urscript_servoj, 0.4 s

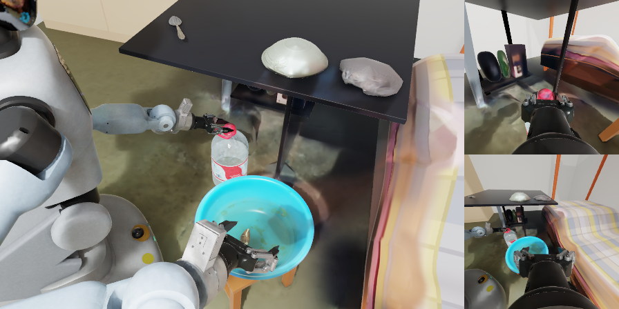R joints -128 48 106 124 50 -31 -48, 320 -420 723, 74 36 -57, 46 -89 3, 96. L joints 55 -74 -20 -73 -17 8 1, 616 245 359, 89 -11 -43, -12 -99 0, 48. Camera 95 -718 1339, 33 60 -72, 88 -48 1
servoj([-2.2255, 0.8365, 1.8443, 2.1556, 0.8796, -0.5335, -0.8436]) # right
rq_move(19) # right
servoj([0.9536, -1.2934, -0.3554, -1.2754, -0.2884, 0.1476, 0.0257]) # left
rq_move(137) # left

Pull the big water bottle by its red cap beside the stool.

servoj([-2.2391, 0.5766, 1.6162, 2.1976, 0.8817, -0.5088, -0.6293]) # right
rq_move(102) # right
servoj([1.1804, -1.1487, -0.3524, -1.4967, -0.3249, 0.1018, 0.1589]) # left
rq_move(246) # left
